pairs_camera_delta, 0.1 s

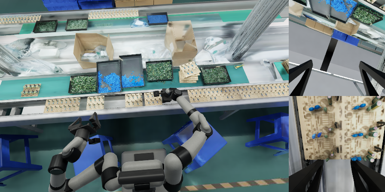R 152 26 1210, -24 43 87, -7 -90 43, 52. L -286 106 744, -6 -66 75, -92 33 21, 89. Camera 1090, -2 -43 -90

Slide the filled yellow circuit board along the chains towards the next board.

R: position x=+1 y=+1 z=-1 grip=+1
